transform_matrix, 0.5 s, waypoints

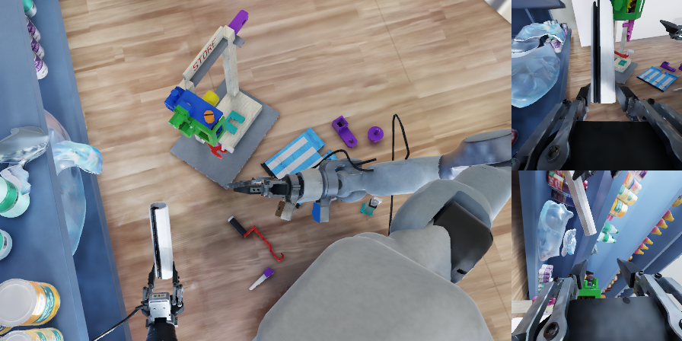R 338 -118 342, 61 73 30, -49 5 87, 57. L 341 118 260, 70 -60 -38, -67 -74 -5, 42. Camera 116 44 1433, 19 -20 -96, -72 -69 0
right matrix: -0.623 -0.491 0.609 0.338 0.677 0.051 0.734 -0.118 -0.392 0.870 0.301 0.342; gripper: 0.057
left matrix: 0.254 -0.669 0.699 0.341 -0.294 -0.741 -0.603 0.118 0.922 -0.052 -0.385 0.260; gripper: 0.042

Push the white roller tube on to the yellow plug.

right matrix: -0.663 -0.537 0.522 0.310 0.551 0.122 0.825 -0.045 -0.507 0.835 0.215 0.343; gripper: 0.058
left matrix: 0.285 -0.592 0.754 0.353 -0.062 -0.796 -0.602 0.122 0.956 0.125 -0.264 0.317; gripper: 0.000
